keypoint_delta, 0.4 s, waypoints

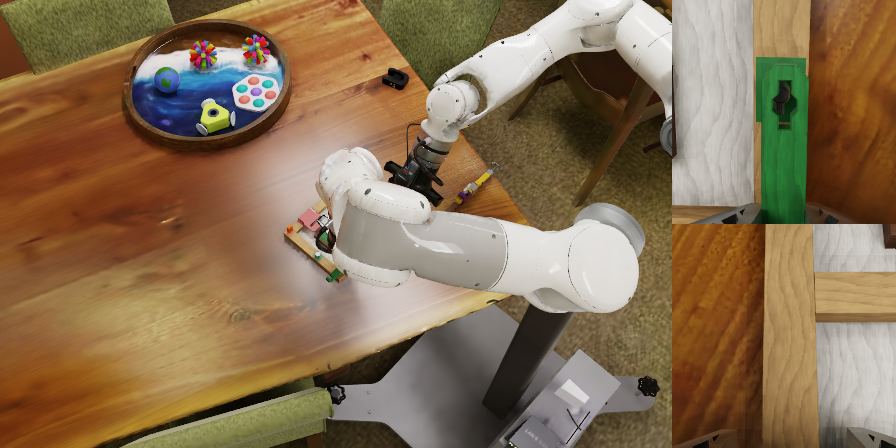R 132 1176 721, -34 87 -37, -73 0 68, 38. L 18 1156 596, 0 100 0, 73 0 -68, 13. Camera 1204, 0 86 51, 100 0 0

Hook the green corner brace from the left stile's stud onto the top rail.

R499504499497500504503500498 L500502500489500510509500492
